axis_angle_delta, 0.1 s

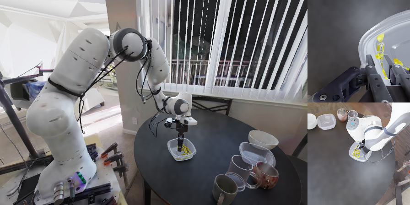R 527 -109 86, -26 -22 -94, 70 63 -34, 21. Camera 71 -507 663, 51 76 -41, 83 -56 -1

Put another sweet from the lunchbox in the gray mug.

position: 0.4 0.2 -3.8; rotation: -0.47 -0.87 -0.11 0.3; gripper: 2.2
